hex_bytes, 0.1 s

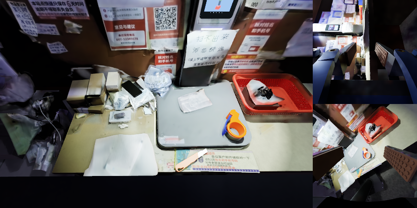R 507 221 230, 0 82 57, 78 35 -51, 75. L -345 745 99, 62 2 78, -1 100 -2, 43. Base. Head 0 53. Camera 760, 0 80 60, 100 0 0

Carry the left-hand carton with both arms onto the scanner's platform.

8008008008008008000118047B97EB80C7FC8006AC800800800800800
